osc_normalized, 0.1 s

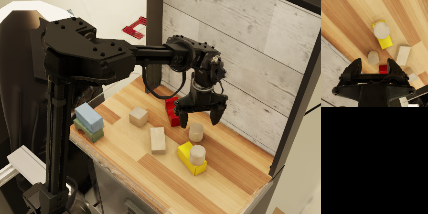R 330 -9 79, 0 1 -100, -78 63 1, 51. Camera -99 -299 677, 50 45 -74, 67 -74 0

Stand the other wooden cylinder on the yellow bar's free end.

[0.011, 0.007, -0.016, 0.000, 0.000, 0.000, -0.99]
